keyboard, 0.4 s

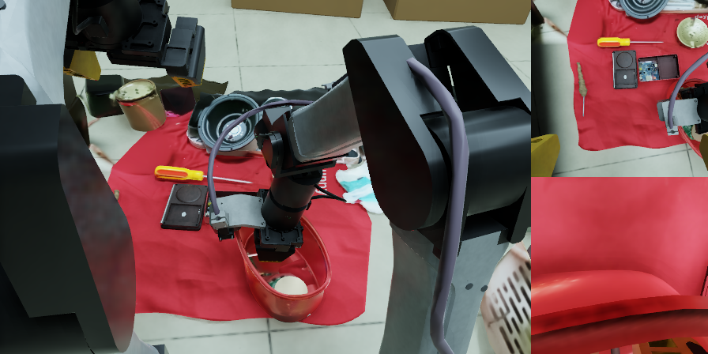R 14 528 442, -22 97 13, -10 -15 98, 18. L -134 224 431, 3 87 50, 100 2 -9, 94. Camera 551, 2 66 76, 100 -3 0

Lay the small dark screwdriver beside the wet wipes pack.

R> d1 s1 x1
